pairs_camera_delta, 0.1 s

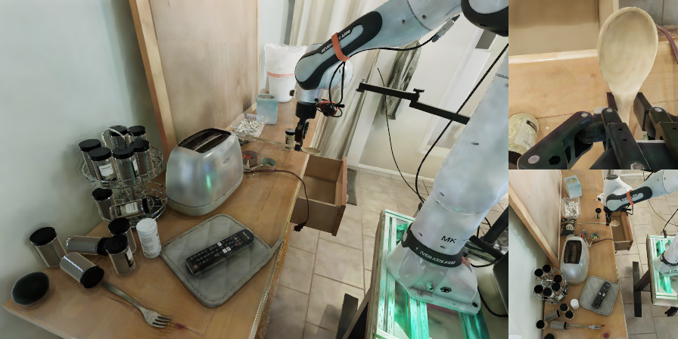R 168 -86 933, -10 90 42, -37 36 -86, 24. Camera 795, 5 -84 -54

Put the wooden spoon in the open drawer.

position x=+9 y=-1 z=-4 rotation rx=+0.4 ry=-1.0 rz=-0.6 grip=-23
